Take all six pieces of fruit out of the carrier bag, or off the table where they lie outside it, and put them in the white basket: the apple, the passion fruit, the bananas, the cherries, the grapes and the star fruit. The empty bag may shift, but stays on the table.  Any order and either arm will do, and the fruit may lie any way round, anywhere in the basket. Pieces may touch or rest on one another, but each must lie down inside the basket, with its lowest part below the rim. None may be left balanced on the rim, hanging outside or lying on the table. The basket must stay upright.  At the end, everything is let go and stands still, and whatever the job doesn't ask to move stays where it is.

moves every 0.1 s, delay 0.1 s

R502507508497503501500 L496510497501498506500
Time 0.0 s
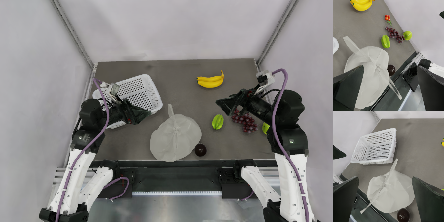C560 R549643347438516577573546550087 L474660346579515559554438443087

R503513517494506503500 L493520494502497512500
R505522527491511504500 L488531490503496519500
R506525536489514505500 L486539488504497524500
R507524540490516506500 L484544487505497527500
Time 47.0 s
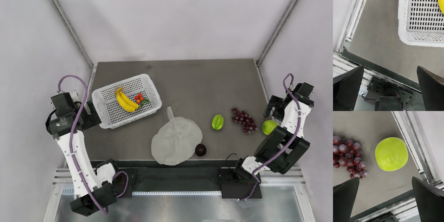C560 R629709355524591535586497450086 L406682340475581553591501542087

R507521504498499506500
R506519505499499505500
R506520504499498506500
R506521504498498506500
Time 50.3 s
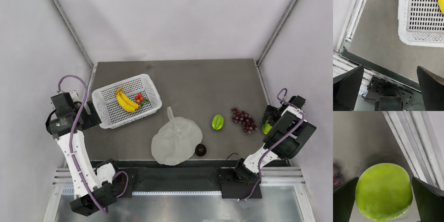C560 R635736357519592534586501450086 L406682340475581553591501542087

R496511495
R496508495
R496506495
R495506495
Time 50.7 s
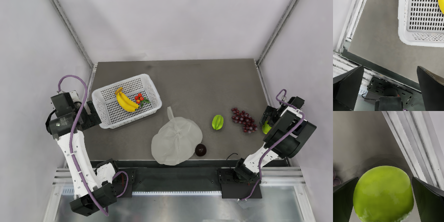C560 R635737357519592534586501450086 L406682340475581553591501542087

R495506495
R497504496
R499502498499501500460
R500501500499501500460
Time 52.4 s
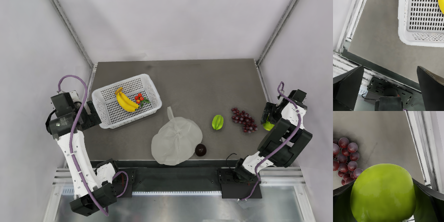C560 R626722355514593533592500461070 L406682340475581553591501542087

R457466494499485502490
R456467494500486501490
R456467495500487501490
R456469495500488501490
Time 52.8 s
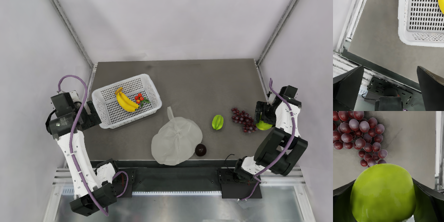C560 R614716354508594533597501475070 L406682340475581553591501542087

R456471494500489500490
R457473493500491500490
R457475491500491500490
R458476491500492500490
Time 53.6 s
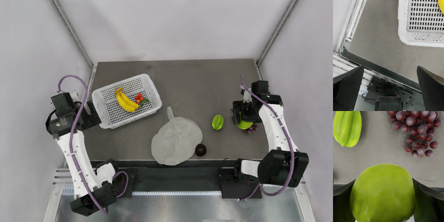C560 R585707351497595531600503503070 L406682340475581553591501542087

R460479492501494499490
R461480492501494499490
R461480493501494499490
R461482493501495499490
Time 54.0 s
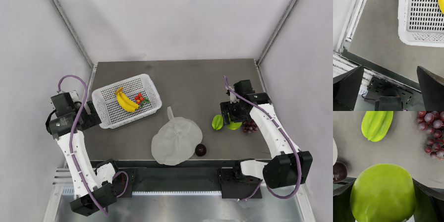C560 R571704349493595530599503515070 L406682340475581553591501542087

R461484493501495499490
R461486494500495499490
R461487494500495498490
R461487496500494498490
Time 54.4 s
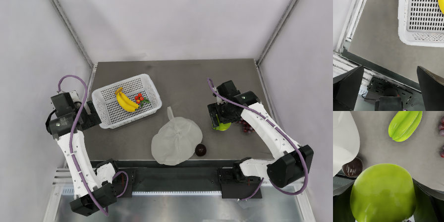C560 R557701347489595529596503526070 L406682340475581553591501542087

R461488496501494498490
R461489496501494499490
R461489496501494499490
R460489496501493499490
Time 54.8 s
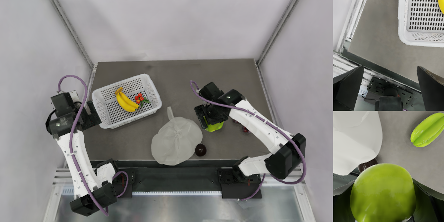C560 R543700345487596526593502537070 L406682340475581553591501542087

R460489496502493499490
R460490496502492499490
R460491496502492499490
R459491497502492499490
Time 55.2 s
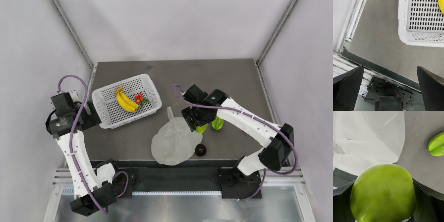C560 R529700344485596524588502547070 L406682340475581553591501542087

R459492497502492499490
R459493496502492500490
R460494496502491500490
R460495496502491500490
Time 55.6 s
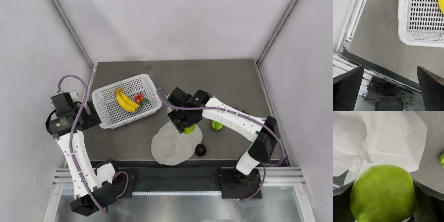C560 R515700342482596522583502556070 L406682340475581553591501542087

R458495496503490500490
R457496496503489500490
R458497495503489500490
R458498496503489500490
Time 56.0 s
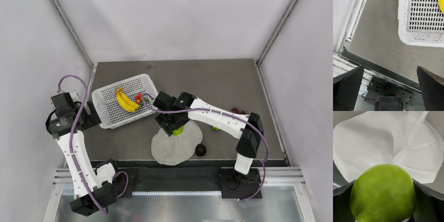C560 R501702340480596520576503564070 L406682340475581553591501542087

R460499496503488500490
R460501496503487500490
R461503494503486500490
R461505494502485500490
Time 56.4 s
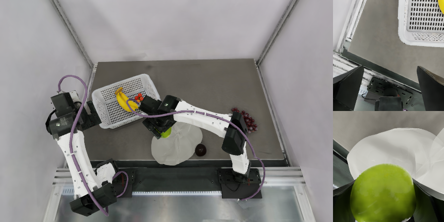C560 R488705339477596519569502572070 L406682340475581553591501542087

R461506493502485500490
R461508493502485501490
R463510491502485501490
R464513490502484502490
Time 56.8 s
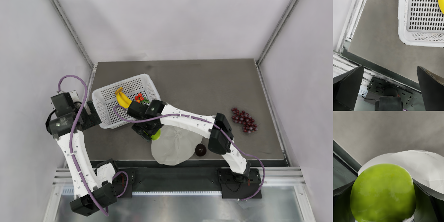C560 R475710338476595518560501580070 L406682340475581553591501542087

R462514491502484503490
R462516492502484504490
R460517493502484505490
R463520494502484506490
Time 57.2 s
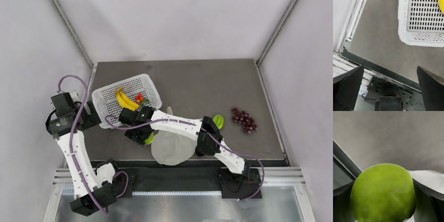C560 R466718336474596515550500587070 L406682340475581553591501542087

R465521494502484506490
R474512495502487506490
R477511496502488506490
R479508497502489507490
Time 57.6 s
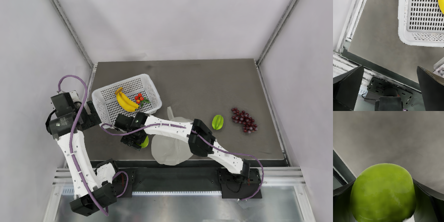C560 R459728334472595512539500592070 L406682340475581553591501542087

R481508496502490506490
R487514495501491504490
R491516494501491502490
R494516494501492502490
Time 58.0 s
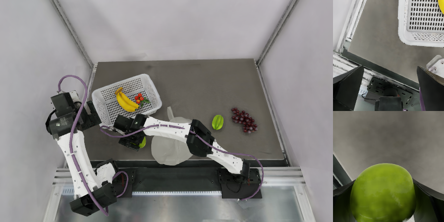C560 R455731335467594512534500594070 L406682340475581553591501542087

R493511495501493502490
R493509495501495502490
R492505495500495503490
R494507495500496502490
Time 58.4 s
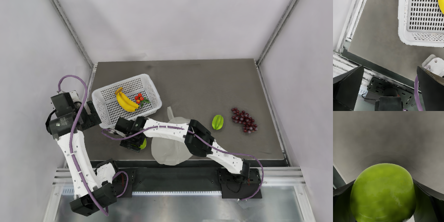C560 R455735335466593511531500595070 L406682340475581553591501542087

R496508495500496501490
R496505495500497501490
R496503495500497501490
R496502495500497501490
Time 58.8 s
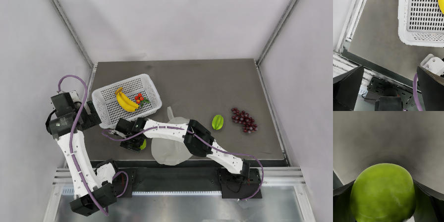C560 R454737335465593511530500595070 L406682340475581553591501542087

R497501495500497501490
R497501495500497500517
R498501495500497500517
R498500496500498500516
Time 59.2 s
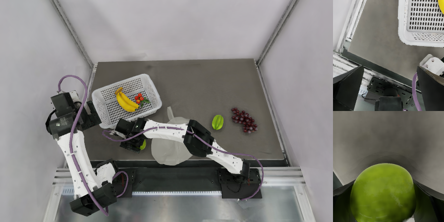C560 R454737334465593511529500596077 L406682340475581553591501542087

R499499498
hold
hold
hold
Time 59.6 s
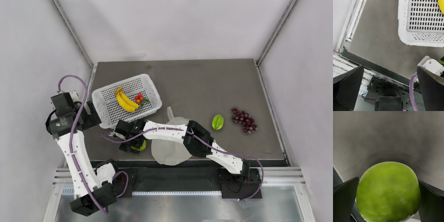C560 R454738333465593510527500596086 L406682340475581553591501542087

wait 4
R502493500
R504486500
R509477499
R513466498
R520454497
R526442497
R525444497
R529446498
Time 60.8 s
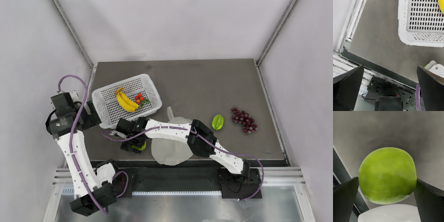C560 R458730332466593510527500596086 L406682340475581553591501542087

R534452499
R532466499
R535466500 L510506499499505499500
R538466503499502500500 L519512498497510499500
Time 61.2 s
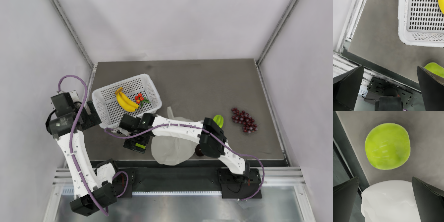C560 R464719331464593510526500596086 L406682340475581553591501542087

R546467505 L529519497496515498500
R549464507500503501500 L534522495495518498500
R549465508500503503500 L535523493495518498500
R549470507500504503500 L536523493494518498500
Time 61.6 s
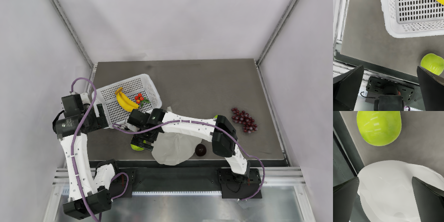C560 R475713332465593510528501596086 L415687339485583553597501526087

R548475508500504503500 L535524493494518499500
R547478509501504504500 L534525494494517499500
R546481510501505504500 L532526494494516500500
R545482511501506505500 L531525496495516501500
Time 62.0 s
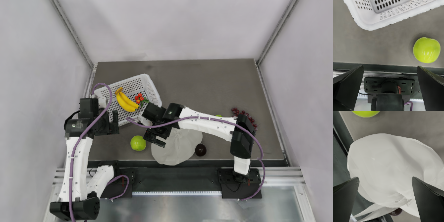C560 R490707334465593511533502595086 L428695337499587549600500502087

R543482512502506506500 L531524497496516501500
R543484512502506506500 L530524498496515501500
R544487512502507505500 L530525499497515501500
R543489512502507505500 L529525499497515501500
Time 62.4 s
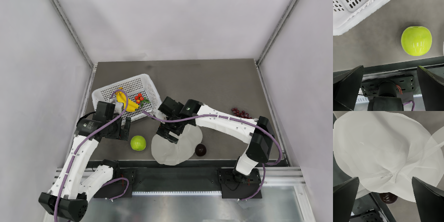C560 R504704337463592514539502592086 L439702335509590543598500480087

R543491512502507505500 L530528500496516502500
R543492512502507505500 L529528500496516502500
R544493511502508505500 L529529501497516502500
R543494511502508505500 L529530501497516502500
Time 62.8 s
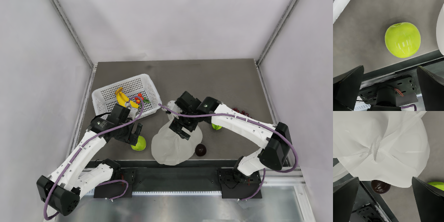C560 R517702341461590518548503588086 L449711334515593534592500460087

R543495510502507504500 L520521502499511501500
R543496510502507504500 L511510503501506500500
R543497508502507503500 L503502504502502499500
R544499507501507503500 L500500502
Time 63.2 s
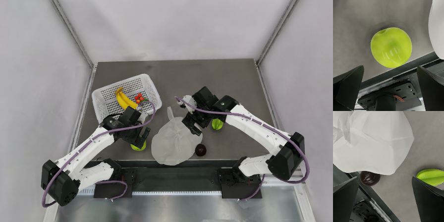C560 R531701346461589524557503582086 L455718334517594530587500450087

R544500506501506503500
R545501505500506503500 L498501499
R545502503500506502500 L498501499
R544502501500505502500 L499501499
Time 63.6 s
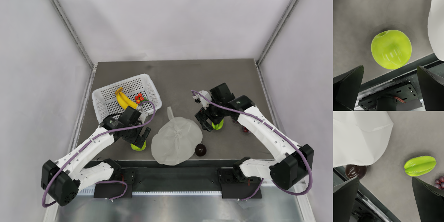C560 R545701351461587531565503576086 L455718335518594531586500449087

R543502500500505502500
R543503500500505502500
R542504500500505503500
R541504500500505503500
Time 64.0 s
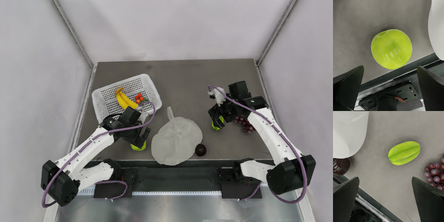C560 R560701354463586536573502568086 L455718334518594531586500449087

R540504499501504503500
R538504499501504503500
R538505500501504503500
R537506501501504504500
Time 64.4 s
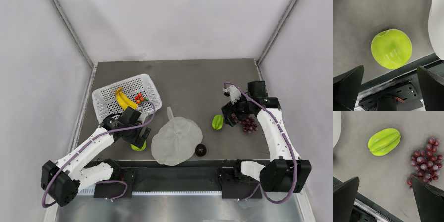C560 R575701357467584542580501560086 L455718334518594531586500449087

R537508502501505504500
R536508503501505504500
R536508505503505504500
R536507507504505503500
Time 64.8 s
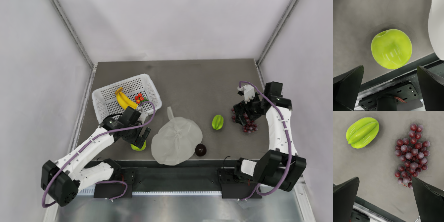C560 R589704358470583546585502552086 L455718334518594531586500449087

R523504507504503503500
R521503508505503502500
R518502509505502502500
R521503509505504502500
